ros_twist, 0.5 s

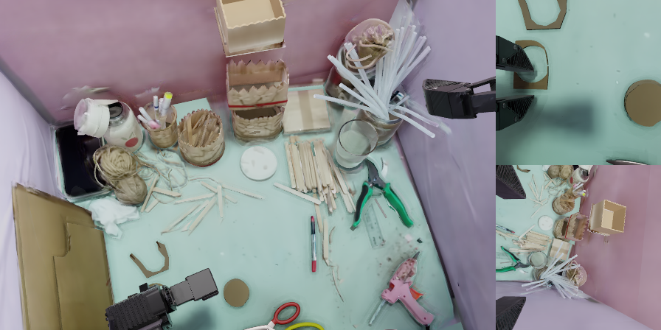R 370 -227 625, 54 9 -83, 15 -99 -1, 108. L 260 221 30, 4 1 -100, -98 -17 -4, 32. Camera 162 64 1104, 32 -8 -95, -24 -97 0

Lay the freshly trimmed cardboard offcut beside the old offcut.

right_twist: {linear: {x: 0.000, y: 0.000, z: 0.000}, angular: {x: 0.00, y: 0.00, z: 0.00}}
right_gripper: {position: 0.108}
left_twist: {linear: {x: -0.001, y: -0.002, z: 0.053}, angular: {x: 0.01, y: -0.13, z: 0.00}}
left_gripper: {position: 0.066}
